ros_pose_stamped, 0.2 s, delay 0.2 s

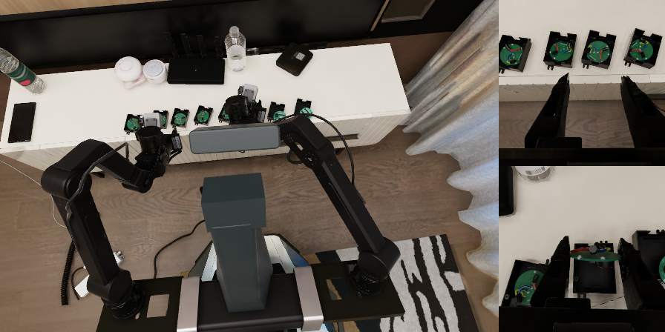R 524 -66 228, 84 -25 -49, -32 -95 -6, 41. L 427 213 262, 82 0 -57, 0 -100 0, 50. Camera 33 -22 1073, 30 -1 -95, -9 -100 -1
right_pose: {position: {x: 0.5240, y: -0.0658, z: 0.2278}, orientation: {x: 0.848, y: -0.152, z: 0.504, w: 0.057}}
right_gripper: {position: 0.0414}
left_pose: {position: {x: 0.4273, y: 0.2133, z: 0.2622}, orientation: {x: -0.887, y: 0.003, z: -0.462, w: 0.001}}
left_gripper: {position: 0.0501}

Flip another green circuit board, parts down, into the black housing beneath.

right_pose: {position: {x: 0.5220, y: -0.0618, z: 0.2258}, orientation: {x: 0.853, y: -0.128, z: 0.500, w: 0.073}}
right_gripper: {position: 0.0351}
left_pose: {position: {x: 0.4273, y: 0.2131, z: 0.2620}, orientation: {x: -0.887, y: 0.003, z: -0.462, w: 0.000}}
left_gripper: {position: 0.0493}
